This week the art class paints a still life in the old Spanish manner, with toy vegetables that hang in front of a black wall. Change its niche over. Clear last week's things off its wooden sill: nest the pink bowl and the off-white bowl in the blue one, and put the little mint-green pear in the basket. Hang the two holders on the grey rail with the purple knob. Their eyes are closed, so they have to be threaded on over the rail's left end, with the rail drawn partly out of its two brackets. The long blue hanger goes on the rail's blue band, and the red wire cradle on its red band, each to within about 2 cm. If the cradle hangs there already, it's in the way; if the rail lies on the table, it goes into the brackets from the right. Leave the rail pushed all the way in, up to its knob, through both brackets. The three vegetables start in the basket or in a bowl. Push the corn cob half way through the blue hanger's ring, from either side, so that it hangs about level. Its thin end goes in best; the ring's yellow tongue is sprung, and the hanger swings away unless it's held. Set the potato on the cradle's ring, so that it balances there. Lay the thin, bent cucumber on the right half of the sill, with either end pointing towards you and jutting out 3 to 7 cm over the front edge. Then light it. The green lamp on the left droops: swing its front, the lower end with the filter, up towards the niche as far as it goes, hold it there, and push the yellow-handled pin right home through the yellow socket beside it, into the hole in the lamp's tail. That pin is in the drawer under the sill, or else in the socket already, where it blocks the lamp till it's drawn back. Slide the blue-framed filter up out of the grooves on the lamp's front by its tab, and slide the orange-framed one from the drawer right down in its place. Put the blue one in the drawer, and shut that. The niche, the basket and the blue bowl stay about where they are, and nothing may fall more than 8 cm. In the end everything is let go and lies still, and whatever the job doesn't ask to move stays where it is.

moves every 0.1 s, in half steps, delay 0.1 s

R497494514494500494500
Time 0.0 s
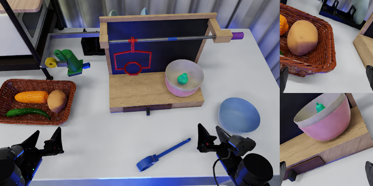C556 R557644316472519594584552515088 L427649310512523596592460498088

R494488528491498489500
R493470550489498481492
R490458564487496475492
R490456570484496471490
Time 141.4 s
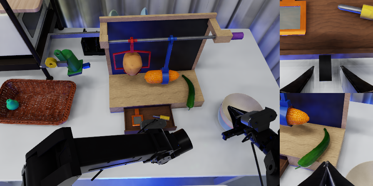C556 R570630325465534588593500537000 L513671316495582557600500509029

L496500500
L496498500
L496498500
L496484500
L496470500
L494444504
L494426506
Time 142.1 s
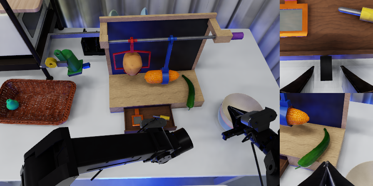C556 R570630325465534588593500537000 L513669316495582557600500509029

L489412511
L485408515
L481424513
L481440509
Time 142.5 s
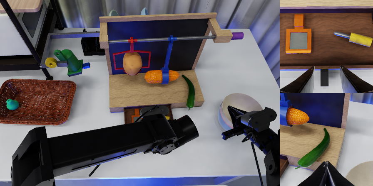C556 R570630325465534588593500537000 L512653319496582558599498510029

L486470503
L490488501
L494498500
L496498500
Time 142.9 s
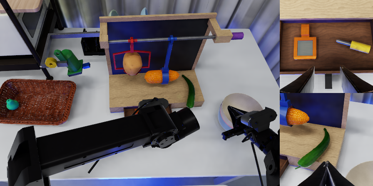C556 R570630325465534588593500537000 L511647319495582557600499510029

L496498500
L496498500
L496498500
L496498500
L496500500
L496500500
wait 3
R488508503494496498514 L474498491
R478516507488492493506 L451496483
R469522508483490489500 L435496476502502500500
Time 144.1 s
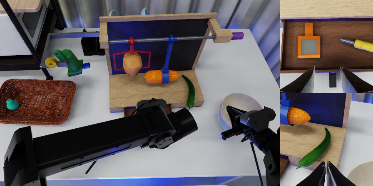C556 R569631325464535586592500538005 L508647318494582557600500510029

R467526508481490487500 L433496476
R467528508481490487500 L433498476502504498500
R470528506481488487506 L431496478504504498500
R469524508483488485506 L431496476504504498500
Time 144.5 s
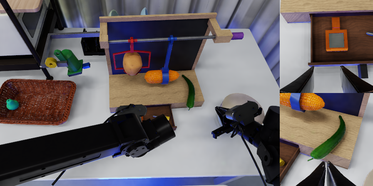C556 R562636327460548578589499546003 L494647313495582557600500508029

R467524508483488485505 L431496476504504498500
R482516505489492489500 L457498486
R484516503489492489500 L457498486502504500500
R476518505487488487500 L445498481
